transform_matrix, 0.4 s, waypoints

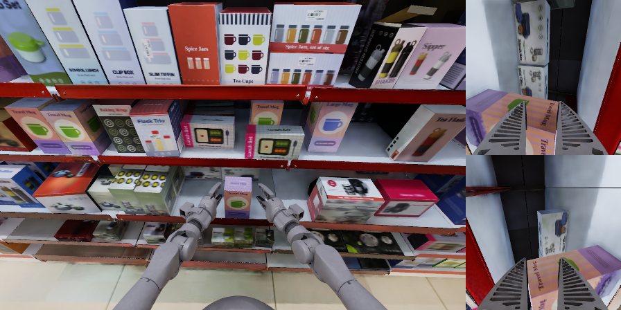R 619 -98 -130, 89 35 -29, -31 2 -95, 60. L 628 91 -130, 90 -32 -30, 31 -1 95, 59. Camera 69 27 585, 75 0 -66, 0 -100 0
right matrix: 0.328 -0.314 0.891 0.619 -0.935 0.023 0.353 -0.098 -0.131 -0.949 -0.287 -0.130; gripper: 0.060
left matrix: 0.304 0.313 0.900 0.628 0.949 -0.011 -0.316 0.091 -0.089 0.950 -0.300 -0.130; gripper: 0.059

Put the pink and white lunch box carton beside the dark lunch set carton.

right matrix: 0.299 -0.169 0.939 0.616 -0.952 0.017 0.306 -0.171 -0.068 -0.985 -0.156 -0.018; gripper: 0.059
left matrix: 0.278 0.168 0.946 0.626 0.960 -0.003 -0.282 0.074 -0.044 0.986 -0.162 -0.018; gripper: 0.060
